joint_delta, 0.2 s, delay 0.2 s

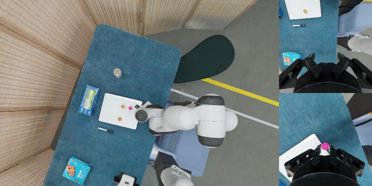R joints 12 2 4 -160 -7 161 94, 356 -150 58, -2 -4 -100, -89 46 0, 28. L joints 0 -40 1 -154 0 112 45, 322 252 300, -3 -1 -100, -100 -1 3, 85. Camera 395 -194 1417, 2 -6 -100, -95 -32 0

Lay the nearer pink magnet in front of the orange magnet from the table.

R530562519599498458551472
